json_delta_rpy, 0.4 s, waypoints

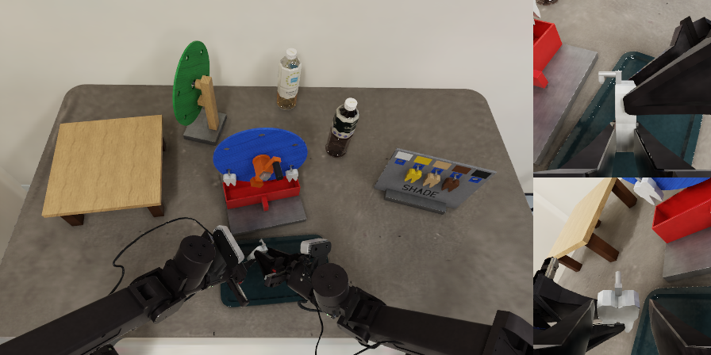R 235 -2 138, 61 73 -31, 36 -60 -71, 41. L 228 26 124, 42 -69 -59, -85 -52 0, 13. Camera 1 3 873, 50 -1 -87, 0 -100 1

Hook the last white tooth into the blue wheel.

{"right": {"position": {"x": 0.3, "y": 0.8, "z": 2.0}, "rotation": {"roll": 0.4, "pitch": -0.4, "yaw": 0.5}}, "left": {"position": {"x": 0.1, "y": 0.0, "z": 0.0}, "rotation": {"roll": 0.0, "pitch": 0.1, "yaw": 0.0}, "grip": 0.00}}
